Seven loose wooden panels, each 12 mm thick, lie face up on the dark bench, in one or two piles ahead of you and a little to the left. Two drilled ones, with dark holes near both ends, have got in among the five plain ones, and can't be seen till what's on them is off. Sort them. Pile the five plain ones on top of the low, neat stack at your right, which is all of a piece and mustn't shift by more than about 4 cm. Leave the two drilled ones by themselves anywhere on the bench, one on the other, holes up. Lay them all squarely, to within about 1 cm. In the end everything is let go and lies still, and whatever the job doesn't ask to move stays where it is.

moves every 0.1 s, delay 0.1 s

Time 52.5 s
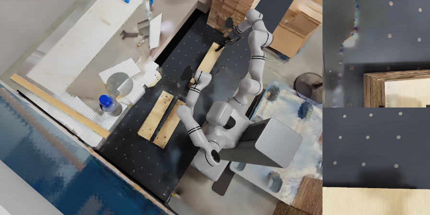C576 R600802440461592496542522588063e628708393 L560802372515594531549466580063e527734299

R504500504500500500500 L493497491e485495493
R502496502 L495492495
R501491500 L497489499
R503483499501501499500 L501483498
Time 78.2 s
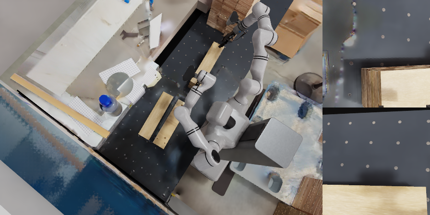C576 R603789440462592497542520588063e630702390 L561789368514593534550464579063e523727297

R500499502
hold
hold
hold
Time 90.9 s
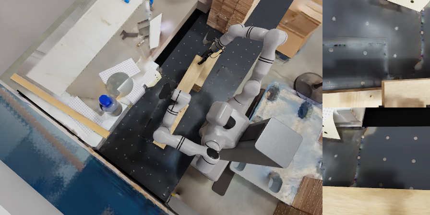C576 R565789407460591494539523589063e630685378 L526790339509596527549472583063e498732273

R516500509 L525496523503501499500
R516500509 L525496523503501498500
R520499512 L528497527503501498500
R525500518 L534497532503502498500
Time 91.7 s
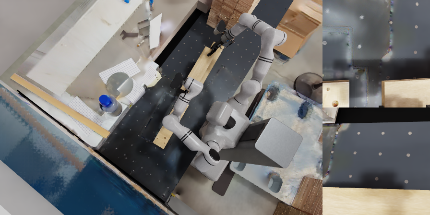C576 R582788424460592496541521589063e631688381 L542789356510595530549469582063e510729288

R515501508 L526498520502502498500
R514503508 L526498520502502498500
R518504513 L528500526503501498500
R522505516 L532500529503501498500
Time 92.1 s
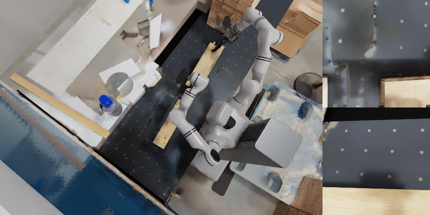C576 R591788432460592496541521589063e630693385 L551790364511594531549468581063e518729295

R518511512 L529506524
R516516510 L526511522
R508518502 L519513514
R501517494 L511512507
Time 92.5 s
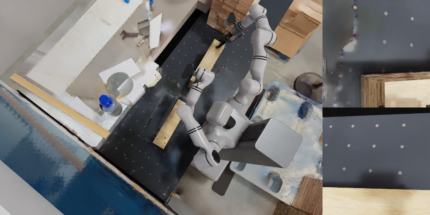C576 R600793440461592497542521589063e629703391 L559793373512594532549467580063e527728299

R498509497 L503506500
R500503503 L500501495502500498500
R501500504499500500500 L498498492
R504501504e500507502 L494498490e485497493
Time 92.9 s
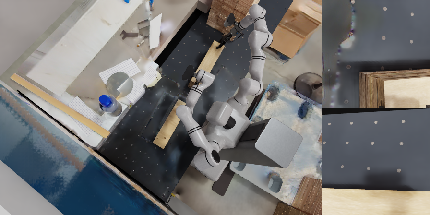C576 R600795441460591495541523588063e628709393 L561796372513593533549465580063e526731299

R503494502 L495493493e490491495
R502490500 L498487498
R503481499502500499500 L500479498
R504473501503501499500e502477492 L502472495
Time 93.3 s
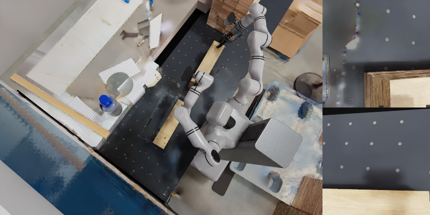C576 R601793441461592495541523588063e628709393 L559792369513593533549465580063e522728297

R506466502503501499500 L501467494
R505464501503501499500 L502465493
R506469501503501499500 L502470494
R505476501 L502476496
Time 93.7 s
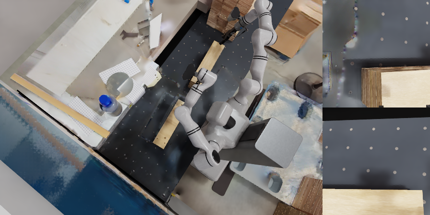C576 R603781442462593499543519588063e629701390 L560780367513593533549465580063e523721297

R504488500 L501487498
R502496500 L501495499
hold
hold
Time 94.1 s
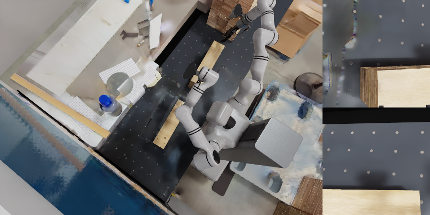C576 R603776442462593500543518588063e629700389 L560776366513593533549465580063e523718297

R502499500
R502499500
hold
hold
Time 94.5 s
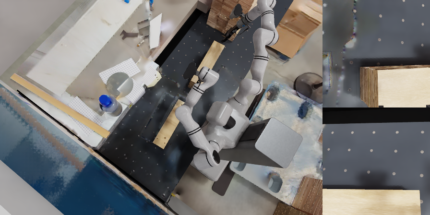C576 R604776442462593500543518588063e629700389 L560776366513593533549465580063e523718297

hold
hold
hold
hold
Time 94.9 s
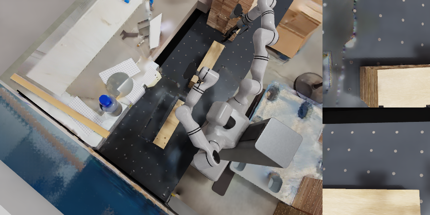C576 R604776442462593500543518588063e629699389 L560776366513593533549465580063e523718297

hold
hold
hold
hold
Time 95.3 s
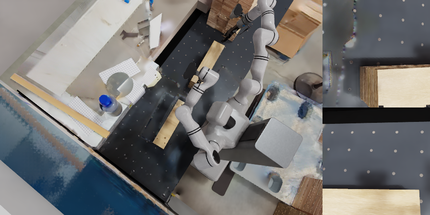C576 R604776442462593500543518588063e629699389 L560776366513593533549465580063e523718297

done
